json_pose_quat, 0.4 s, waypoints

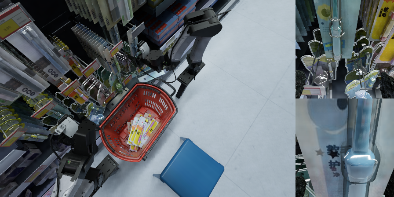R 307 -206 548, 99 3 -14, 3 -100 2, 84. L 218 284 605, 91 -1 -42, -1 -100 0, 83. Camera -117 162 1239, 24 -27 -93, -75 -66 0
{"right": {"position": [0.307, -0.206, 0.548], "rotation": [0.004, -0.754, -0.016, -0.657], "gripper": 0.084}, "left": {"position": [0.218, 0.284, 0.605], "rotation": [0.002, 0.842, -0.006, 0.540], "gripper": 0.083}}

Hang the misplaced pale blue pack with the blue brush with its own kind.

{"right": {"position": [0.286, -0.214, 0.545], "rotation": [-0.012, -0.759, -0.005, -0.651], "gripper": 0.085}, "left": {"rotation": [0.002, 0.842, -0.007, 0.539], "gripper": 0.084}}
